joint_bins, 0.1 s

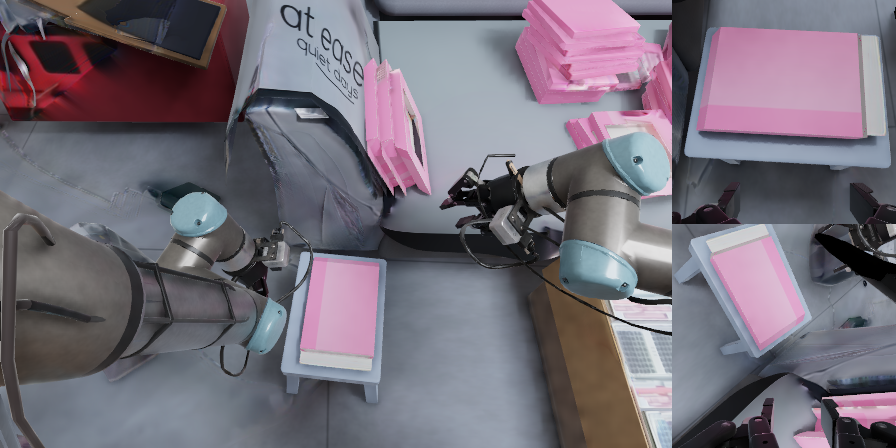R joints 73 -86 129 -144 -58 23, 516 -175 124, 31 46 -83, 50 67 55, 42. L joints 65 -62 133 -167 -104 -113, 443 173 -70, -1 -26 -97, -100 4 0, 88. Camera 108 29 758, 52 2 -86, 1 -100 -1

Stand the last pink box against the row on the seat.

124 140 129 136 135 92 122 128 128 128 128 128 128 255
